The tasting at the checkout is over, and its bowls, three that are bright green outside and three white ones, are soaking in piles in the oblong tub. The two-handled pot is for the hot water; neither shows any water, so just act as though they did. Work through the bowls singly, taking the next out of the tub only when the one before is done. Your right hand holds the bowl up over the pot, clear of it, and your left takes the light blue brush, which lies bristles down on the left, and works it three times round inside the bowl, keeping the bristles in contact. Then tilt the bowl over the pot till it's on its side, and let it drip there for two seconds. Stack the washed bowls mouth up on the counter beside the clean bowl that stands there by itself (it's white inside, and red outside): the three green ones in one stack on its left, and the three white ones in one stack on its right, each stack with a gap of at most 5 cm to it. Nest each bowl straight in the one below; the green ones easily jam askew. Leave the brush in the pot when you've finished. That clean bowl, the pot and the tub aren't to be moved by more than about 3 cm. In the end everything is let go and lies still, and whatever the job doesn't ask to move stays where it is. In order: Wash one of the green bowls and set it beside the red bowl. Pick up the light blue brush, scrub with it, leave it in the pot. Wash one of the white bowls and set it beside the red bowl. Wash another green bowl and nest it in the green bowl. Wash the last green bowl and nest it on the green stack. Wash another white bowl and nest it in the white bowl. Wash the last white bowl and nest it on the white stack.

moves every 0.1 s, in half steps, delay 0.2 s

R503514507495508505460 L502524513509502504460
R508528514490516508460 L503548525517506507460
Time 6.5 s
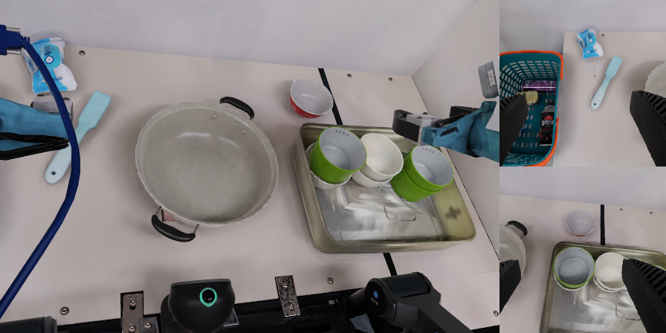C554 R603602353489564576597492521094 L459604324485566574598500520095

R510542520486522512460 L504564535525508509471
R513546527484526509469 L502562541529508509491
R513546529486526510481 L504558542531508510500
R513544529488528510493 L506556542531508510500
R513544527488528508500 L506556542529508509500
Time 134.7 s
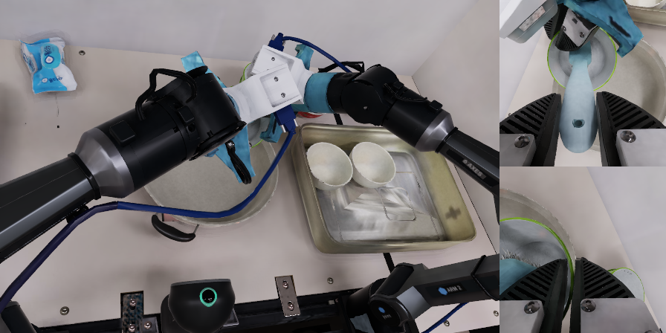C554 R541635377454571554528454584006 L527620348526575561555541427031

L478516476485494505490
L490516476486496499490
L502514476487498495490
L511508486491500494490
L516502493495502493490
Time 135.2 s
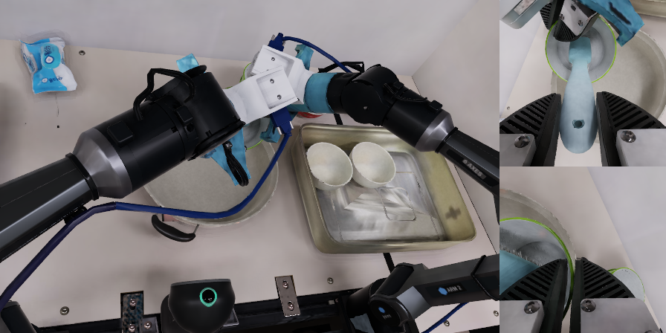C554 R541635377454571553528455585006 L526621346524578558556538426031

L511496504503502496490
L509490516509502498490
L498488520512500502490
L488488522513500508490
L475494514508496512490
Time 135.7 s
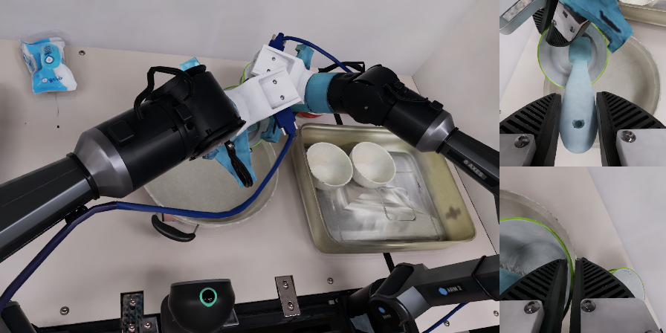C554 R540634377453570553529455585006 L528621346528576558556536426031

L471500505504496513490
L471506494498494512490
L470512484492494511490
L478516478487494506490
L485518473486496501490
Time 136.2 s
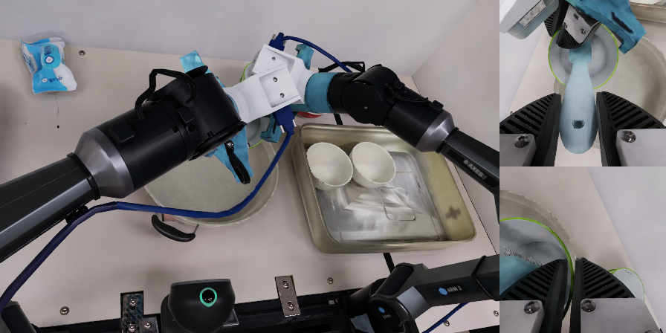C554 R540634377453570554529455584006 L526620347524576561555541427031

L498514477486498497490
L510510481489500494490
L514504492495502493490
L516496503501502494490
L510490514509502498490
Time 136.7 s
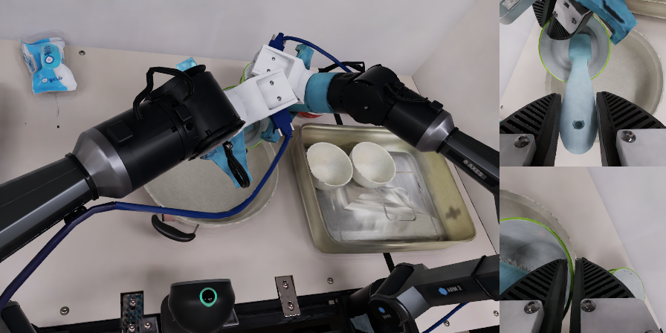C554 R540634377453571553529455584006 L527622344526578556556535425031

L504486521512502500490
L492486519511500506490
L483488517511498508490
L474494507506496511490
L469500500502494513490
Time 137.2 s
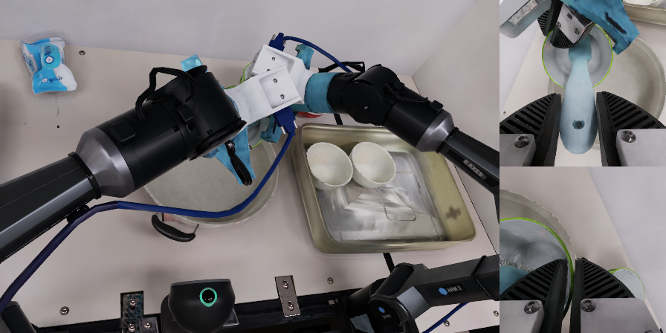C554 R540634377453570553529455584006 L527621347526576560556539426031

L474506489494494509490
L475512479489494506490
L484512477487496502490
L492512476488496498490
L498510479489498496490
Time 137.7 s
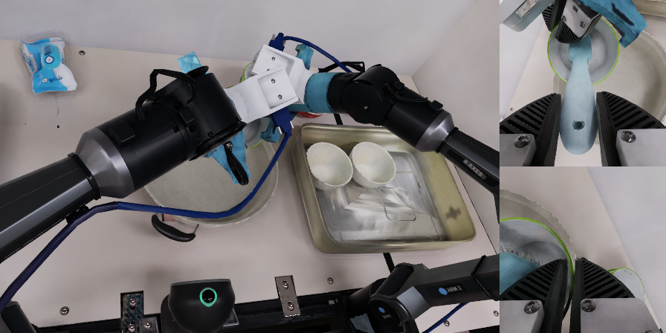C554 R540634377453571553528455584006 L525621347523577560555540427031

L503506484491498496490
L506502489495500495490
L511500494497500493490
L509498496
L507498497
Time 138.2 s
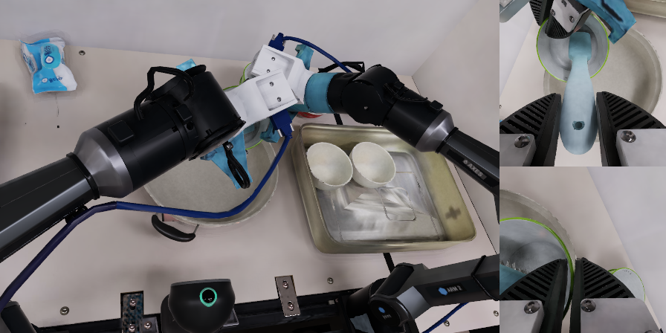C554 R540635377453571553528455585006 L526622344525579556556535425031

L505498497
L503498496
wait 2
L483482481502500500490
L466466463504502503490
L451454448505502505490
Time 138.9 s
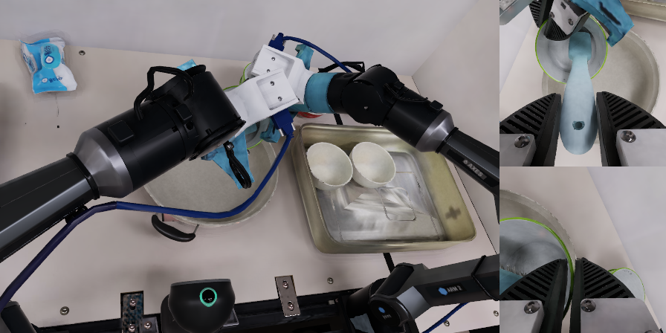C554 R540634377453571553529455585006 L527622344526579556557534425031

L437450443507504503490
L431450444510504500490
L429452444511506498490
R487504502510492502495 L425462445509506494490
R475506503522484504495 L423470447508504491490
